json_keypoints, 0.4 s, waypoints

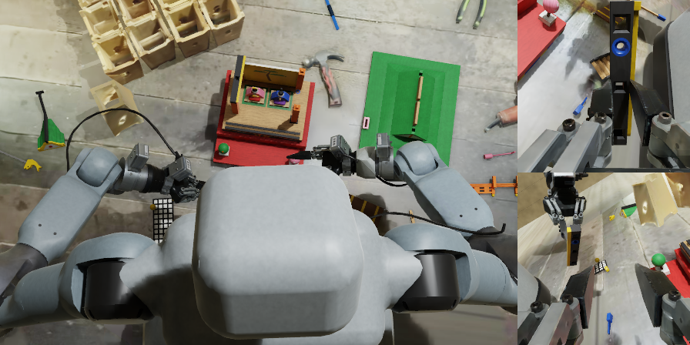R 258 -67 221, 7 97 -25, 90 -17 -40, 36. L 197 117 191, -14 -85 -52, -86 -16 49, 15. Camera 13 18 1544, 17 -1 -99, -3 -100 0
{"right": {"points": [249.4, -183.3, 250.9, 232.2, -62.7, 232.4, 283.1, -72.1, 209.9]}, "left": {"points": [212.9, 218.8, 252.6, 181.5, 114.4, 199.4, 211.6, 120.1, 182.2]}}

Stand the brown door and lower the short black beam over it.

{"right": {"points": [249.2, -182.4, 251.0, 232.6, -61.9, 231.6, 282.9, -71.2, 210.0]}, "left": {"points": [282.5, 133.0, 237.2, 238.7, 31.9, 188.5, 256.8, 30.1, 180.2]}}
